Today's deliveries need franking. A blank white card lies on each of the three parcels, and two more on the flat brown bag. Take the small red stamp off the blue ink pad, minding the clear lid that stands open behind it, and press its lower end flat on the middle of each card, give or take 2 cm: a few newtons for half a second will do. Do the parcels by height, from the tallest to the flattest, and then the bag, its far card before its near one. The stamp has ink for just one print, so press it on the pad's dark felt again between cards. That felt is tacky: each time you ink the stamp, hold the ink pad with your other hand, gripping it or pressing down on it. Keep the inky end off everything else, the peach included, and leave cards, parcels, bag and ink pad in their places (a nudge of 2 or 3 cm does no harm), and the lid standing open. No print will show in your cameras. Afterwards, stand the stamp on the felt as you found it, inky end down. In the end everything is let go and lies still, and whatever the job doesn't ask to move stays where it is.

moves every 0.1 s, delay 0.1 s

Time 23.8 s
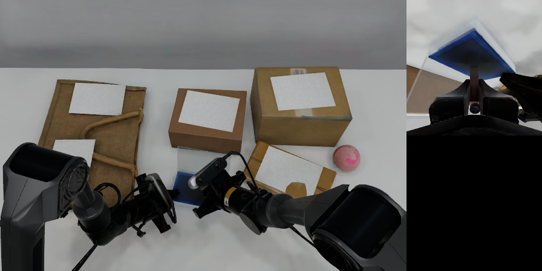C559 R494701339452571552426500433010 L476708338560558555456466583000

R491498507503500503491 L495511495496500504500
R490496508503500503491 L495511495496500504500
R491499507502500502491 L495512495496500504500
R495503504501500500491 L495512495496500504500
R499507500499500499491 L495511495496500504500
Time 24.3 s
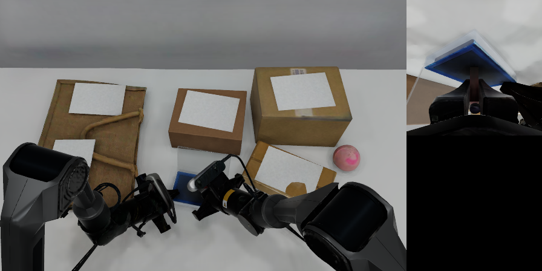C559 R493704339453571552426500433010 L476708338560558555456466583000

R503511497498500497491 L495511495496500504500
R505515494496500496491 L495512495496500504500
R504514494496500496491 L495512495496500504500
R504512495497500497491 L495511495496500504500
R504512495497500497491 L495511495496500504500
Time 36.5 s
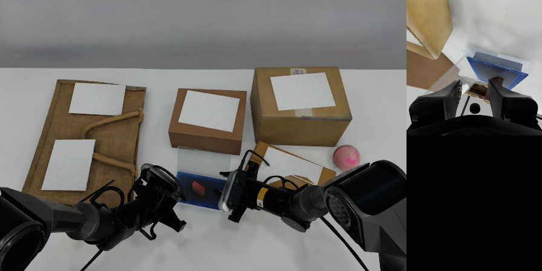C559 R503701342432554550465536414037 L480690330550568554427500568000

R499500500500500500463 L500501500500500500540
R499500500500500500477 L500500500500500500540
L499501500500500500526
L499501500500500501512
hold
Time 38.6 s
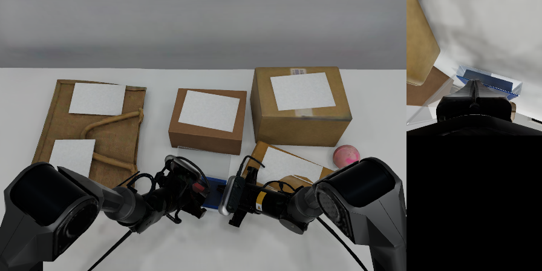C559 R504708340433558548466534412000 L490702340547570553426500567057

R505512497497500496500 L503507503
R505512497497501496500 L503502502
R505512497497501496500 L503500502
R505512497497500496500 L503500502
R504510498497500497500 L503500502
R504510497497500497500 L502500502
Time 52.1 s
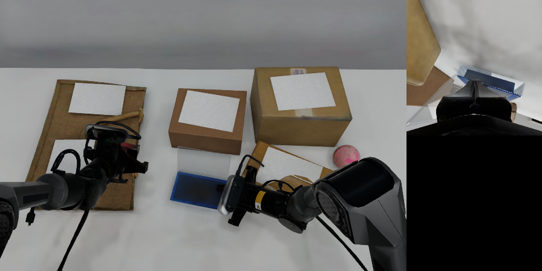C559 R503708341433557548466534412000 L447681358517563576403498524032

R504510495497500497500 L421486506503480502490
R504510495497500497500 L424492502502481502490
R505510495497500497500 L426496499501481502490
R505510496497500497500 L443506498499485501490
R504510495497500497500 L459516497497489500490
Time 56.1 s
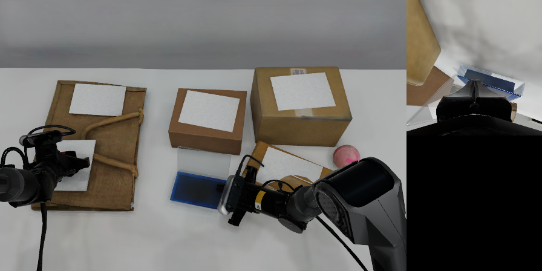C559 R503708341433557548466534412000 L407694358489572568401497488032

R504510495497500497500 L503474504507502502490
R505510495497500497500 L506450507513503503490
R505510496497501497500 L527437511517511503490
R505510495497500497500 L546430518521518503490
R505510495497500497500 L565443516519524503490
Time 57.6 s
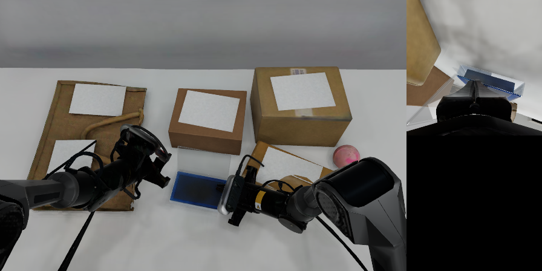C559 R503708341433557548466534412000 L473681351548561564424492565032

R505510496497500497500 L556533475495516500490
R505510496497500497500 L539532482495511500490
R504510495497500497500 L527528489496507500490
R504510495497500497500 L516517498498503498490
R505510495497500497500 L512508503500502498490
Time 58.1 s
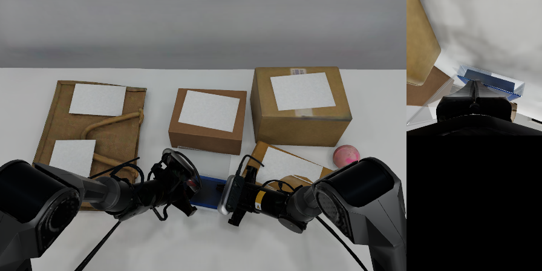C559 R503708341433557548466534412000 L488700340554571545438498578032

R505510496497500497500 L510503506501501497490
R505510495497500497500 L510501507501501497490
R504510495497500497500 L508501505501501497490
R504510495497500497500 L507501504501501497490
R505510495497500497500 L505501502
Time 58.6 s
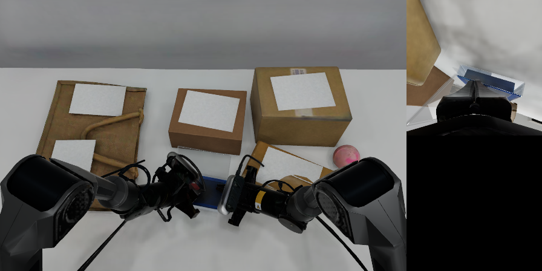C559 R503708341433557548466534412000 L489705341554572543438499579032

R505510496497500497500 L504500502
R505510495497500497500 L503500501
R504510495497500497500 L502500501
R505510495497500497500 L502500500
R505510495497500497500 L502500500
R504510495497500497500 L502500500
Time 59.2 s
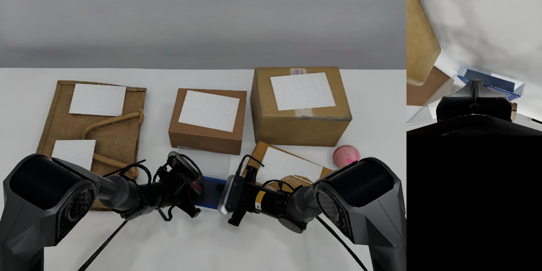C559 R503708341433557548466534412000 L490705341555571543438500579032

R504510495497500497500
R505510495497500497500
R505510496497500497500
R505510495497500497500
R504510495497500497500
R504510495497500497500
R505510495497500497500 L500500500500500500527
R505510496497501497500 L500501500500500500527
R505509496497500497500 L500500500500500500522
R505510495497500497500 L502494502
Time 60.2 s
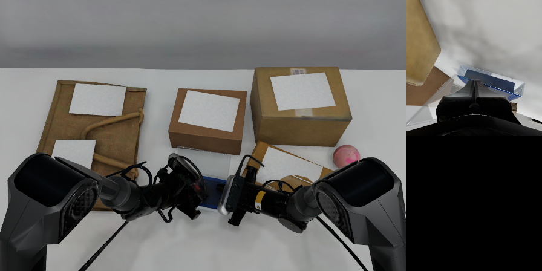C559 R503708341433557548466534412000 L490707340555572542439501579056

R504510495497500497500 L502492503
R504510495497500497500 L502493503
R505510495497500497500 L502493503
R501498500500501500500 L501480503504499498500
R497487503503500502500 L500467504506499497500
R502463507506502503500 L488449509508495499500
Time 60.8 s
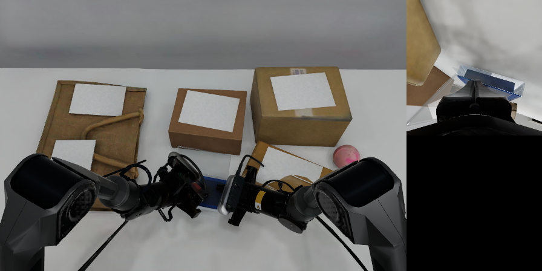C559 R503708341433557548466534412000 L491703341556570544439499579057

R508441512509505503500 L475438514509491501500
R518423519511510503500 L461433516509486503500
R527414526512514502500 L451433516509483503500
R538416525510518501500 L443436509507481503500
R545419521508520501500 L440439503506481503500
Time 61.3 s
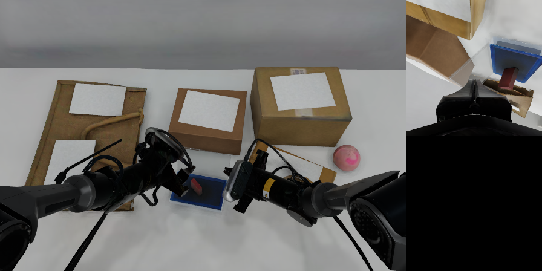C559 R509688346440554559460543419000 L480675347548563561428488569057

R550422513506521503500 L437441493505480502500
R552424506505521504500 L437443486504480502500
R554427496504521505500 L437449476503480500500
R555428489503522506500 L436452469502480499500
R556433479502522508500 L438459458501480497500
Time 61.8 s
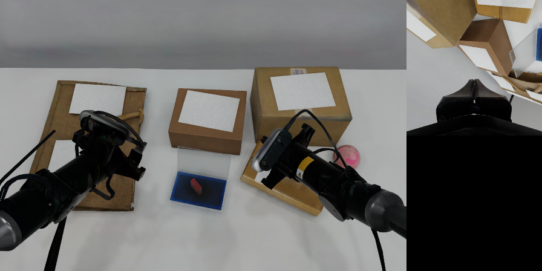C559 R529660350460551576440548436000 L455648344528556578413481545057

R556436472502521509500 L441464450500481496500
R554442462502520511500 L446473440499482494500
R552447455501520512500 L451481434499483493500
R547455445500518514500 L460492426499486492500
R544461438500517515500 L466500421499487491500
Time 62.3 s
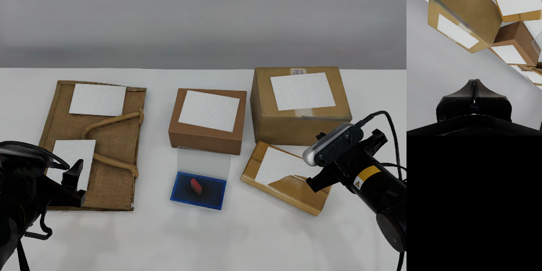C559 R551638336479549584420541456000 L432632321511551586403486520057

R536471430500515517500 L478512422498490491500
R530478426500513517500 L486518424499493491500
R521490423500510517500 L498523439499497494500
R514497421500508517500 L503522452500499494500
R504506424501505516500 L503516473499499497500
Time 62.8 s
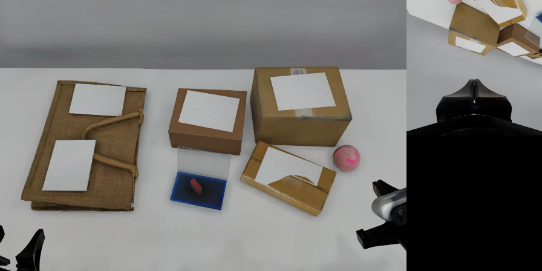C559 R565629307486548587406522472000 L424634291505546589400498507057

R498513428501503515500 L503510488
R492515442502500511500 L503505497
R492514455502499508500 L502503500
R495507475503500505500 L502503500
R497501489504500504500 L502503500
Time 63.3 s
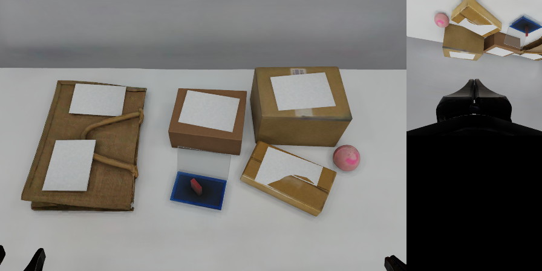C559 R564635281480548586404507474000 L424636286505546589400500506057

R499496498504501503500 L501502500
R500494500505501503500
R500494501505501502500
R500494501505501502500
R500495501504501501500
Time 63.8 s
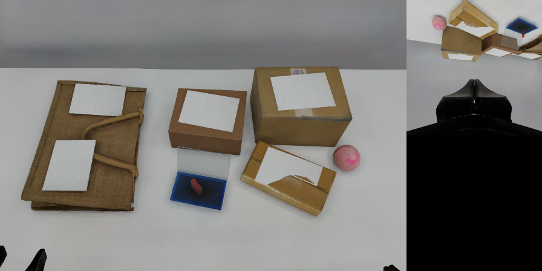C559 R563636279480547586403505474000 L425637286506547588400500507057

R500495502503501501500
R500496502
R500497501
hold
hold
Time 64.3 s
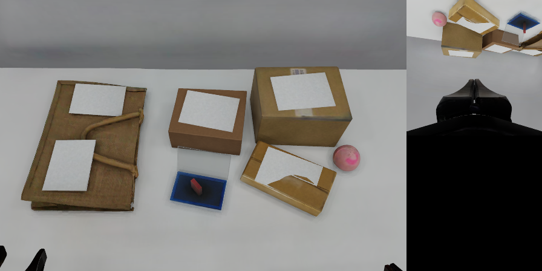C559 R563635280480545587403505475000 L425637286506547588400500507057

hold
R500500500500500500540 L500501500500500500540
R500500500500500500540 L500501500500500500540
R500500500500500500540 L500500500500500500527
R500500500500499500540 L500500500500500500508
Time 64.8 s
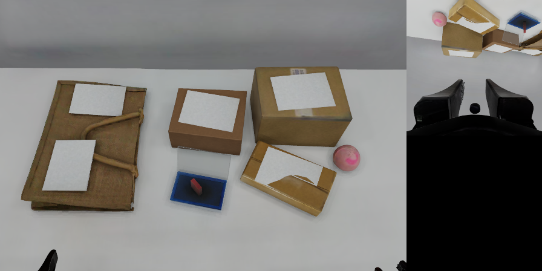C559 R563635280480545587403505475038 L425637286506547588400500507095

R500500500500500500540
R500500500500500500539
R500500500500500500522
R500500500500500500508
hold
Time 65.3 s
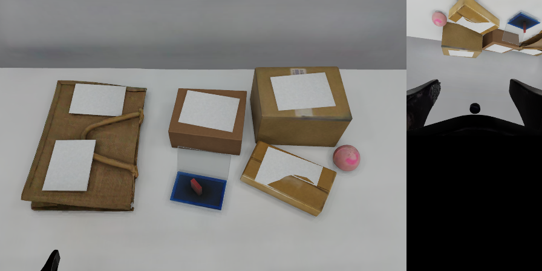C559 R563635280480544587403505475098 L425637286506547588400500507099

hold
hold
hold
hold
hold
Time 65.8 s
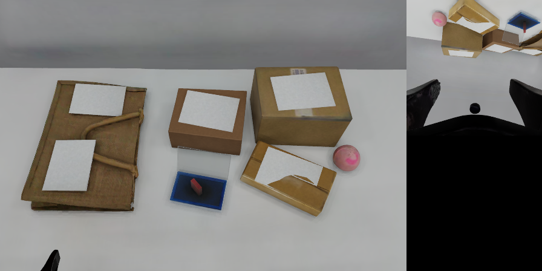C559 R563635280480544587403505475098 L425637286506547588400500507099

hold
hold
hold
hold
hold
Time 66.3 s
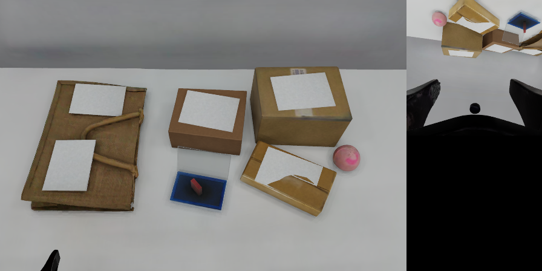C559 R563635280480544587403505475098 L425637286506547588400500507099

hold
hold
hold
hold
hold
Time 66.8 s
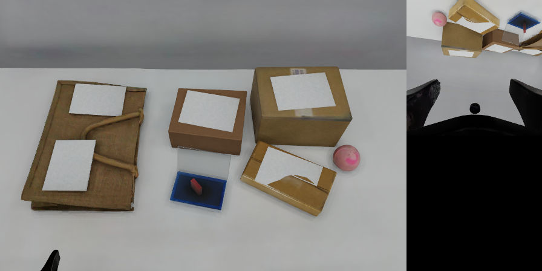C559 R563635280480544587403505475098 L425637286506547588400500507099

done
